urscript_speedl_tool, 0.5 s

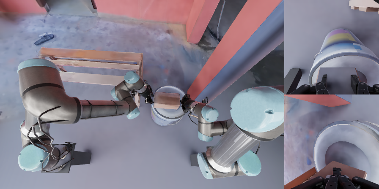R 283 878 376, -20 80 57, -7 57 -82, 1. L 76 889 399, 46 89 -4, 8 0 100, 49. Camera 1339, 0 90 44, 100 0 0

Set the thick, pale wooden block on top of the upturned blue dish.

speedl(in_tool([0.037, -0.019, 0.006, 0.00, 0.00, 0.00]), a=5) # right
rq_move(254) # right
speedl(in_tool([-0.031, 0.024, 0.018, 0.00, 0.00, 0.00]), a=5) # left
rq_move(112) # left
